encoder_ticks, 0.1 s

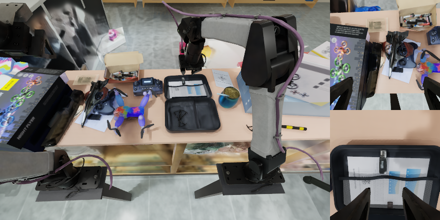R joints 24 126 108 -60 4 19, 439 -129 94, 20 2 -98, 8 -100 0, 41. L joints 12 74 91 -78 5 12, 277 353 311, 49 1 -87, -2 -100 -2, 90. Camera -87 -1 558, 56 -2 -83, -3 -100 1
2319,3483,3274,1361,2091,2264,41,2182,2885,3083,1158,2110,2183,90

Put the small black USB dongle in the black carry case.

2325,3492,3285,1353,2093,2270,40,2182,2885,3083,1158,2110,2183,90
